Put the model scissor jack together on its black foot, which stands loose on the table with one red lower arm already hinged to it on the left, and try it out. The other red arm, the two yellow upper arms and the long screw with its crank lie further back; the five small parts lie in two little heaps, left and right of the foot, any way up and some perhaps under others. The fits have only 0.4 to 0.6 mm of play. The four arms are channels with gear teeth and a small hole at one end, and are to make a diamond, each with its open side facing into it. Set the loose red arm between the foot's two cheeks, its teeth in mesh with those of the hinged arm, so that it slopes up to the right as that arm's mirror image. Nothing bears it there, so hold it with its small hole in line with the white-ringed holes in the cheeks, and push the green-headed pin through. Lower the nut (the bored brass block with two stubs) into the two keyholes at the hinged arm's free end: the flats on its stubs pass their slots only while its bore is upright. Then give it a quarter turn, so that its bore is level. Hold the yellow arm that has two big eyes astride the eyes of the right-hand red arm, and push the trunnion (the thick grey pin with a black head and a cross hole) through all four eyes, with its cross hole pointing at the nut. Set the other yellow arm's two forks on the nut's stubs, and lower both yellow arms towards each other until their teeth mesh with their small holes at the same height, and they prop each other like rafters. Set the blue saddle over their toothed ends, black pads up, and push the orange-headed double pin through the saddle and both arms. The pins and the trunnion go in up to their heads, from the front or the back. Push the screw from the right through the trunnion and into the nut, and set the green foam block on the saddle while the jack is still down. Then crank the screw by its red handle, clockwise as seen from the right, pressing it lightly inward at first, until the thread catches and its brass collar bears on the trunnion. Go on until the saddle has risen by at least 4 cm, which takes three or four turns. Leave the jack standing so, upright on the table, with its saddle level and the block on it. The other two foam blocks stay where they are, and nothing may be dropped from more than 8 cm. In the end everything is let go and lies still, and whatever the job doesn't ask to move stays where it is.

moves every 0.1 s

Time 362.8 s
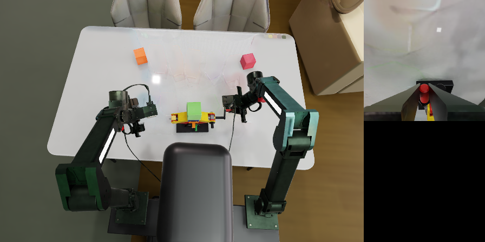C571 R557719337458591497502497400013 L456704324520591537475468591063

R498508510
R498509506
R498511504
R498513504
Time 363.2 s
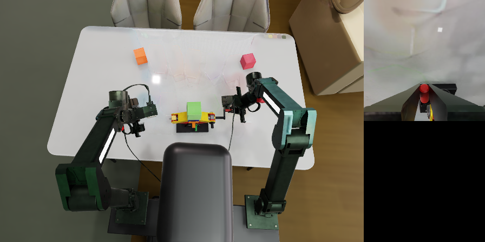C571 R557722338458591498502499400013 L456704324520591537475468591063

R498511502
R498510500
R498510498
R498511497
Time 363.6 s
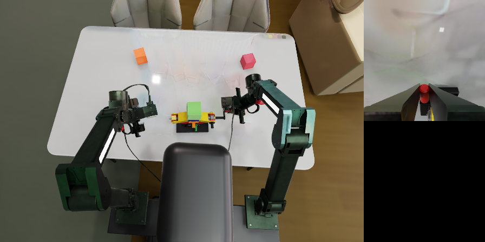C571 R557725338458591499502500400013 L456704324520591537475468591063

R498511496
R498509495
R498507496
R499506496
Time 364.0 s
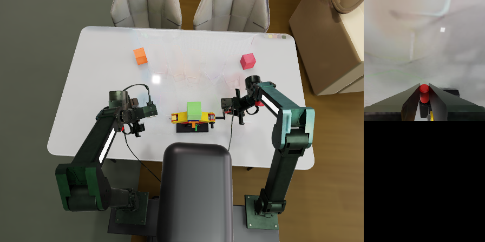C571 R557726338458591500501501400013 L456704324520591537475468591063

R499505496
R499505497
R499504497
R498504496
R499504497
R499503497
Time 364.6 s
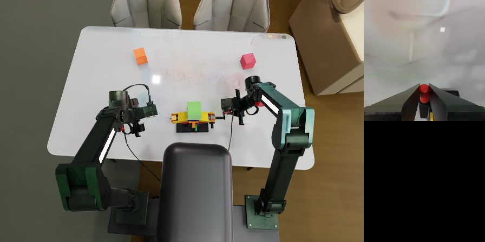C571 R557727337458591500501501400013 L456704324520591537475468591063

R499502498
R499501498
hold
hold
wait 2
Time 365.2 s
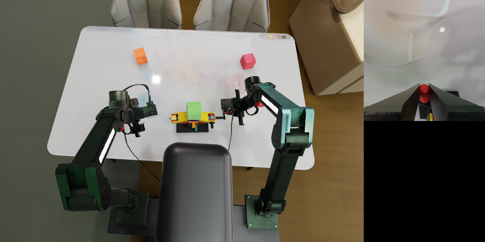C571 R557727337458591500501500400013 L456704324520591537475468591063

R500507497
R501513495
R501515489
R501514485
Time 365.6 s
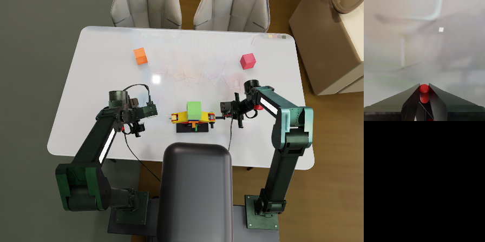C571 R557731334458591500501500400013 L456704324520591537475468591063

R502510482
R502508480
R502505474
R502501472497499499490
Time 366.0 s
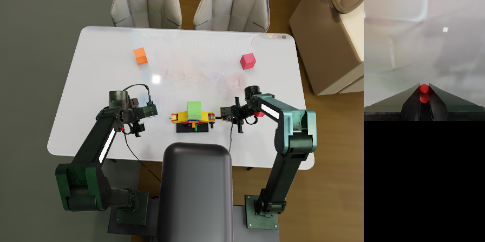C571 R557732330457590504501505400013 L456704324520591537475468591063

R502496472496499499490
R501491474496499499490
R501486478496499499490
R501481481497499499490
